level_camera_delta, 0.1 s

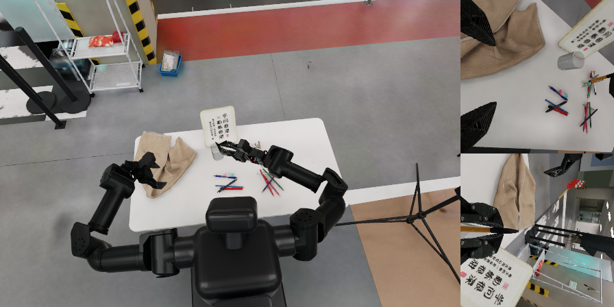R -81 1213 705, -82 33 47, 44 -17 88, 10. L -364 1269 566, 51 82 28, 47 0 -88, 95. Camera 1437, -2 88 48, 100 2 0

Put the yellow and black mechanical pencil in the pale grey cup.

R493499534500511524490 L500500500
